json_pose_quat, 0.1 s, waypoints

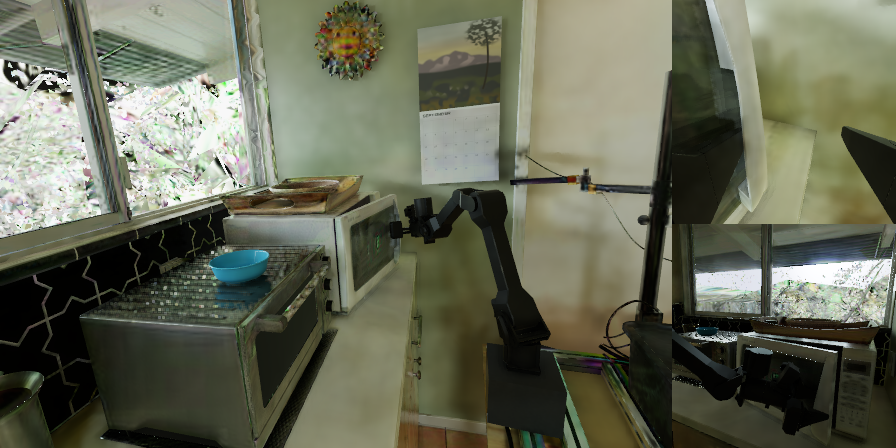R 329 -496 179, 45 -87 -19, -89 -46 0, 86. Camera 103 754 499, 38 -90 -22, -92 -37 -7
{"arm": {"position": [0.329, -0.496, 0.179], "rotation": [0.330, 0.661, -0.400, 0.542], "gripper": 0.086}}

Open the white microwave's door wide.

{"arm": {"position": [0.311, -0.492, 0.179], "rotation": [0.333, 0.658, -0.399, 0.545]}}
